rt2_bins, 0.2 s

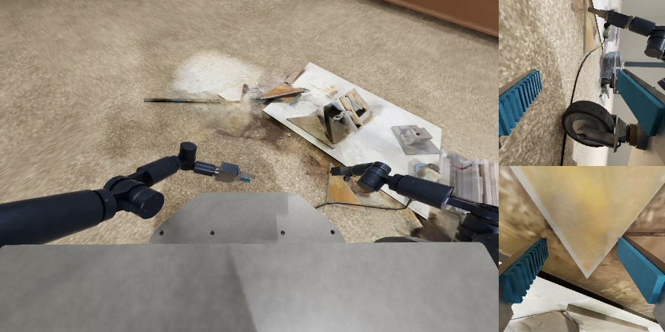R 526 -518 29, 36 1 -93, -3 100 0, 58. L 441 -13 141, -9 -94 -34, -9 -33 94, 62. Base. Camera 153 -2 879, 44 -1 -90, -1 -100 1

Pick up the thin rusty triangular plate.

0 130 129 127 128 131 127 96 128 128 128 128 128 128 85 128 128 128
